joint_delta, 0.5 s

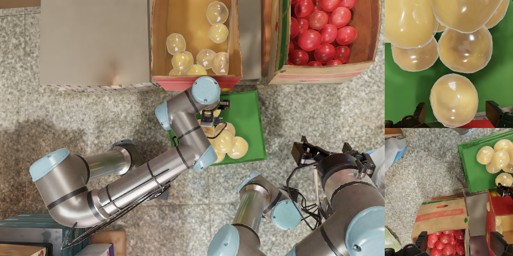R joints 59 -114 48 -49 -77 -28, 261 -226 514, 46 -1 -89, 0 100 -1, 87. L joints 39 -101 103 -92 -90 -55, 360 60 101, -1 0 -100, -8 100 0, 86. Camera 212 4 1205, 5 10 -99, 16 -98 -9

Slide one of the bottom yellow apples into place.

R500500500500500500501 L500504554441500500500
